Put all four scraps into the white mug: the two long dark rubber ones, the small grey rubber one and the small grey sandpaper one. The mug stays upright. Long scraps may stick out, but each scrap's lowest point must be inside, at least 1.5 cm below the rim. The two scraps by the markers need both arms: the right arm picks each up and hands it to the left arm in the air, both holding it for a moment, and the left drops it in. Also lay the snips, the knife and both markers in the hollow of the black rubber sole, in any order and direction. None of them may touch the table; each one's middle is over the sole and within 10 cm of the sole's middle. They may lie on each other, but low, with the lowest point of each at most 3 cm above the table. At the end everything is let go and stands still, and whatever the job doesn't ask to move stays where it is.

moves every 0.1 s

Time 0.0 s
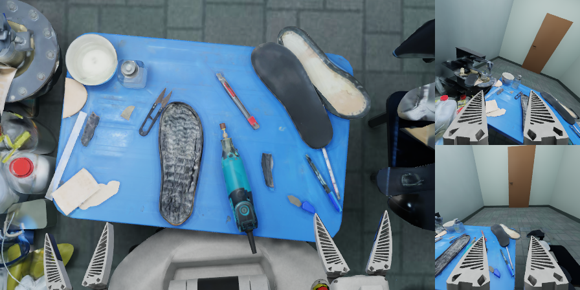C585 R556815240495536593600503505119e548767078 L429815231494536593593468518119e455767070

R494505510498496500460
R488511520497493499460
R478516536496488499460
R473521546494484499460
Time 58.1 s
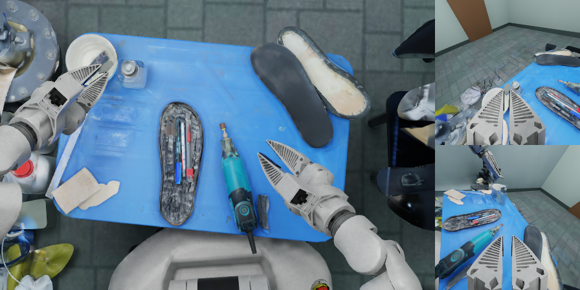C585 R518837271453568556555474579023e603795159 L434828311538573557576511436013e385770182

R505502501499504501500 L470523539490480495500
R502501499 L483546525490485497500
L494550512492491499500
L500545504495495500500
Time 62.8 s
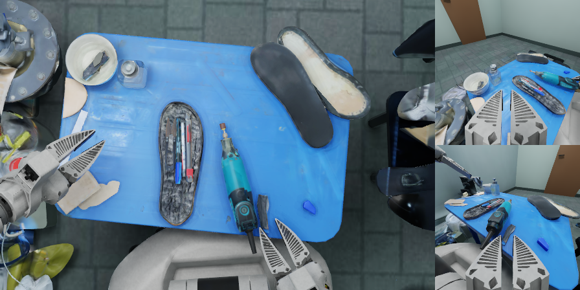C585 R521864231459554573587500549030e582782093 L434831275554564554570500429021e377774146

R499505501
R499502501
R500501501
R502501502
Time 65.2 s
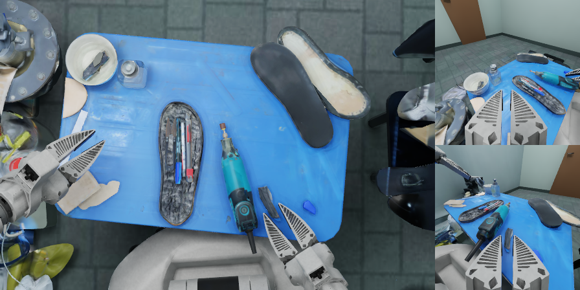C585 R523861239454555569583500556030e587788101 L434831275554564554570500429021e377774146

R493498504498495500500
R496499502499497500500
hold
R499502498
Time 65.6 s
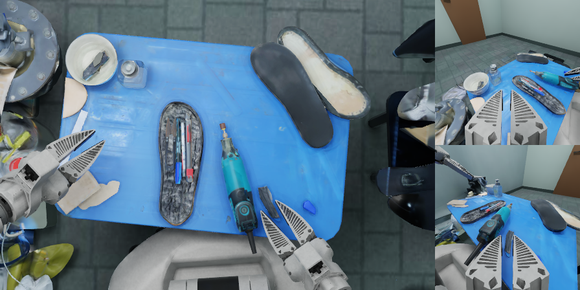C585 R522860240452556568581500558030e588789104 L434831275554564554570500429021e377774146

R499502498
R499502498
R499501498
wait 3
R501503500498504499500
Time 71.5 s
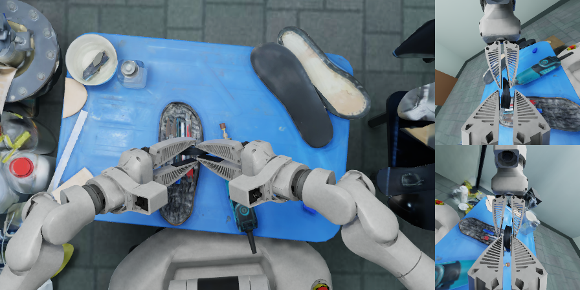C585 R484836270426562527490451586019e600792179 L482839270567564539501551414032e381777163

L499501502499500500476
L499501500499500500490
L499501499500500500490
L499502499500500500490
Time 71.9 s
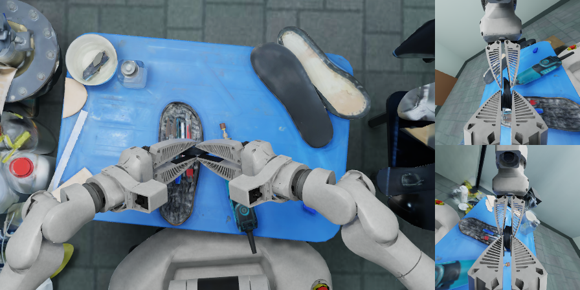C585 R484836270426562527490451586019e600792179 L482839270567564539501551414026e381777164

L499502499
hold
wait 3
R500500500500500500514 L499501500500500500508
R500500500500500500512
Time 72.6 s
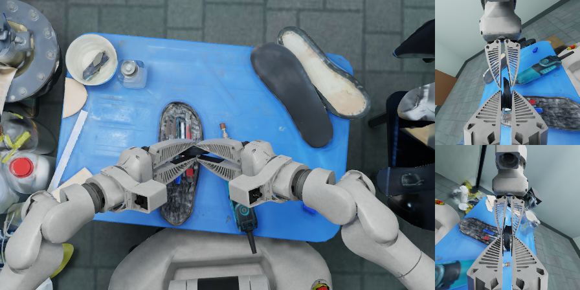C585 R484836270426562527490451586026e600792179 L482839270567564539501551414026e381777163

R500500500500500500507
hold
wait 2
R512493499 L487499503499498500500
R523486497 L474499507498496500500
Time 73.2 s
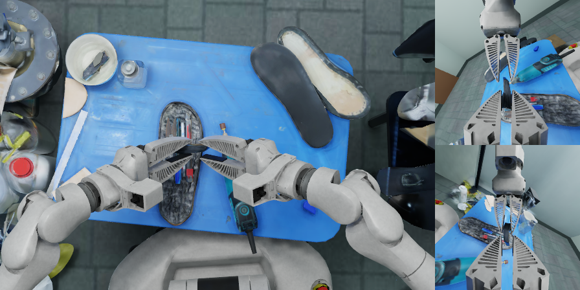C585 R488833271426562528491450586029e602791179 L478839271566564540502551414026e381776163

R538492508 L462495519493488500500
R549500521 L454490531489480500500
R552508537 L453484540488476498500
R547513545 L457481542488475497500
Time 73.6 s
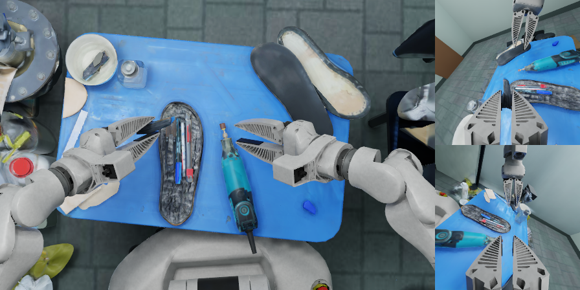C585 R506834281427562527490451587029e605787181 L459835284554570547527538412026e380773166

R535510541 L458480544488474496500
R528506535 L460478545488474495500
R519504524 L461478545489474493500
R512502516 L461476545490474492500
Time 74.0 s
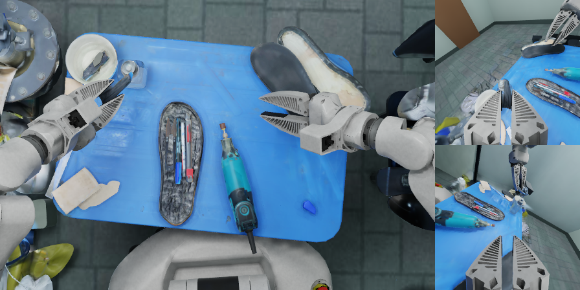C585 R517837294426562527490451587029e600787188 L441828302540575552561521423026e384771178

R505501506 L462484543490475491500
L462490544490475491500
R499501498 L474518532491479493500
R499501498 L485541521493483495500
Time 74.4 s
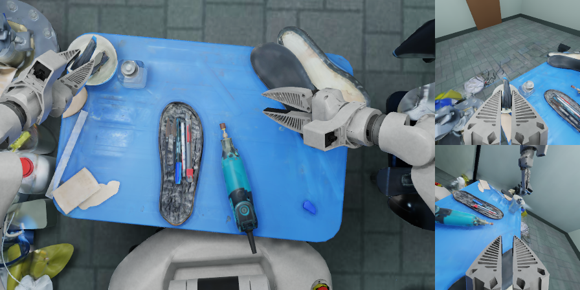C585 R518837295426562527490451586029e599787189 L427831316530578554584505445026e390769190

R499501498 L495550508494490497500
L501548500496494498500
L503537499498497499500
Re504495501 L503530498497498500500
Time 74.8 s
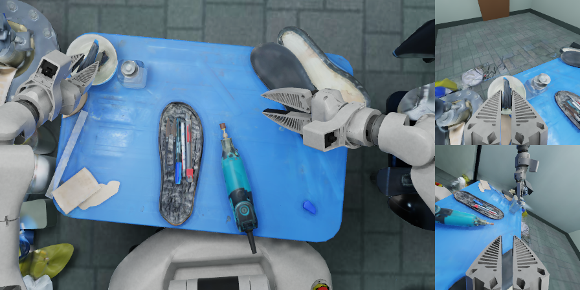C585 R517838294426562526490451587029e599787189 L426848317528580552588500453026e395775192

Re504495501 L501518500
R502496503 L502510501
R500498501 L501503502500500500514
L500502500500500500508
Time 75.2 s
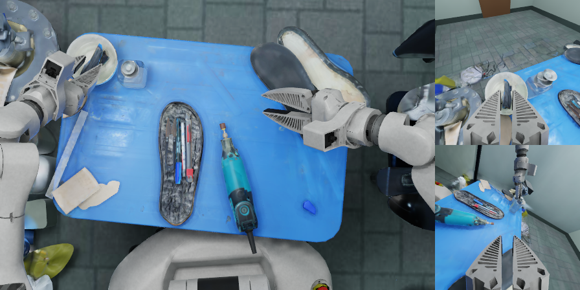C585 R518837295426562527490451586029e600786190 L426852317527581552588500453033e397776193

hold
hold
hold
hold
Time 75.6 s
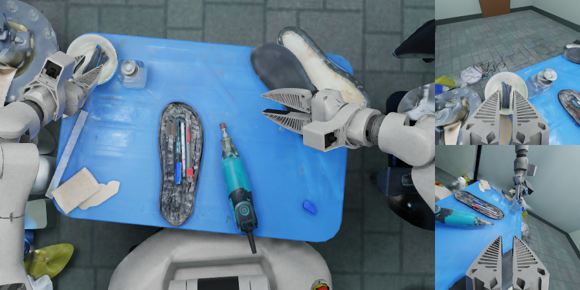C585 R518837295426562527490451586029e600786189 L426852317527581552588500453035e396776192

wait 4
L500488499501501499500
L501476498502502499500
L505468480503506497500
L509465463505509495500
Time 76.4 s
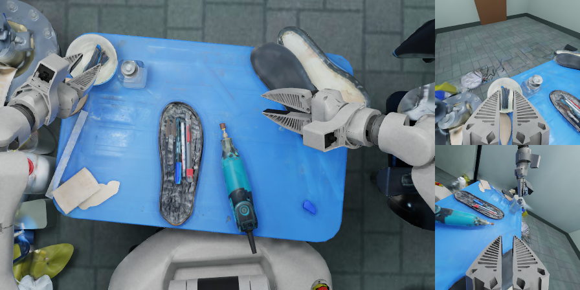C585 R518837295426562527490451586029e600786189 L427840314532577555586501448035e392776186

L508478448505510496500
L511492439504511496500
L514499435504512495500
L515501434504512495500
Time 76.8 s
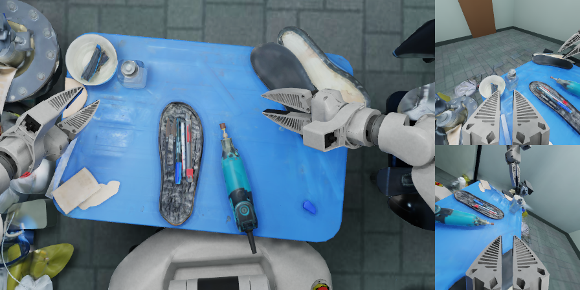C585 R518837295426562527490451586029e600786189 L430831293545569557577502437035e383779165

L514504443502510496515
L513505452501508496515
L510503467501506496509
L509504475500505497500
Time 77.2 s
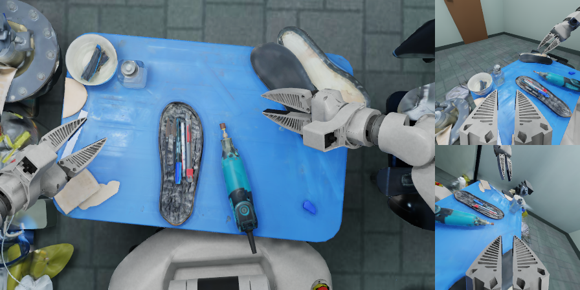C585 R518837295426562527490451586029e600786189 L433831278553565555571501430048e381781149

L507502486500502498500
L506502493
L504501497
L503500499
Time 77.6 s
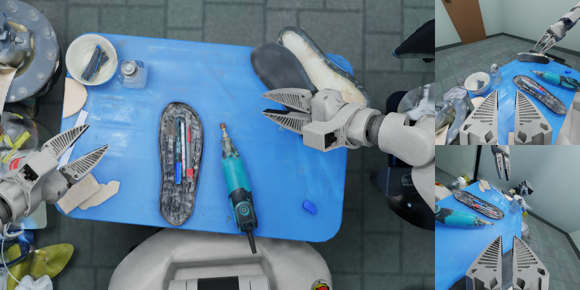C585 R518837295426562527490451586029e600786189 L434831275554564554570501429048e381781146

L503500499
hold
hold
hold
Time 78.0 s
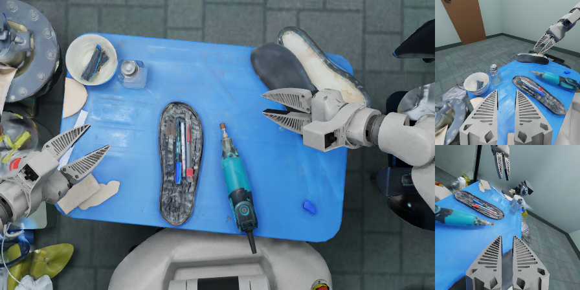C585 R518837295426562527490451586029e600786189 L434831275554564554570501429048e381781146

hold
hold
hold
hold
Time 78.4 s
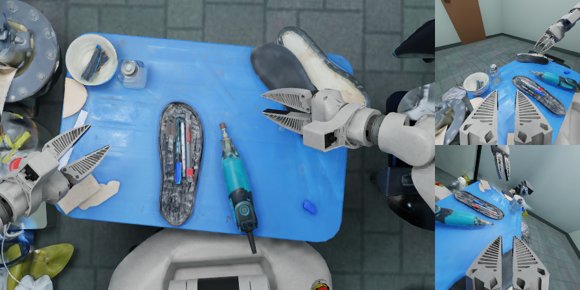C585 R518837295426562527490451586029e600786189 L434831275554564554570500429048e381781146

hold
hold
hold
hold
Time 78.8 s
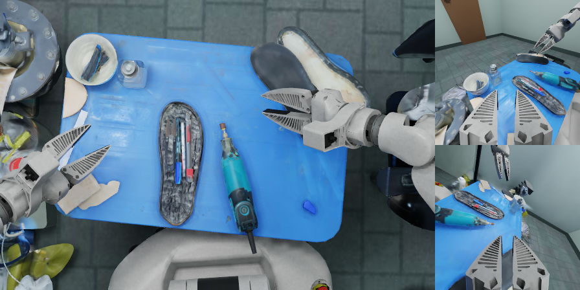C585 R518837295426562527490451586029e600786189 L434831275554564554570500429048e381781146

hold
hold
hold
hold
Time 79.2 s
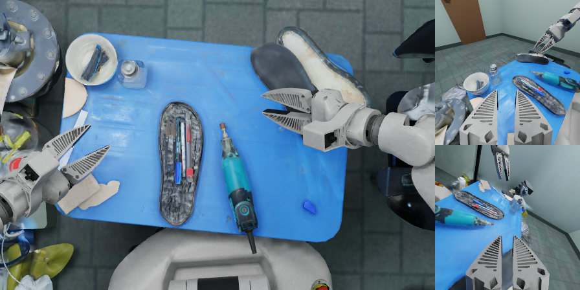C585 R518837295426562527490451586029e600786189 L434831275554564554570500429048e381781146

done
